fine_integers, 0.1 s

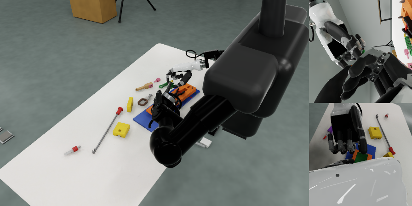R 345 -8 157, 13 77 -62, 95 8 30, 22, tips -36 124 220, -31 163 204, -40 120 158, -60 125 150, -80 130 142. L 348 0 158, 46 -87 20, 27 -8 -96, 39, tips 36 116 224, 31 172 207, 41 123 159, 61 128 151, 82 134 144. Camera -118 796 841, 43 -62 -65, -82 -57 0
34548,-842,15681,-15545,-19592,-10589,2220,-3641,12428,22017,-3081,16285,20447,-3950,11993,15850,-6009,12493,15005,-8015,13000,14214,34751,28,15820,-2447,16954,-19733,3861,3602,11582,22447,3077,17173,20724,4091,12261,15903,6131,12766,15090,8175,13440,14439

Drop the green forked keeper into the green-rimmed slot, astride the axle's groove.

34546,-851,15668,-15547,-19591,-10593,0,-3641,12407,22024,-3080,16286,20447,-3950,11993,15850,-6009,12493,15005,-8014,12999,14211,34871,-370,15824,-2427,16985,-19754,3496,3605,11650,22431,3072,17201,20722,4091,12261,15903,6131,12766,15090,8175,13440,14439
